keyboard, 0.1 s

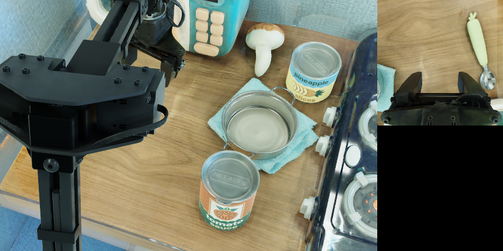R -52 528 427, -7 100 -5, -85 -3 52, 50. Camera 609, 0 84 54, 100 0 0

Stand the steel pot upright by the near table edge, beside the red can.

> d17 r11 s7 q1 l2
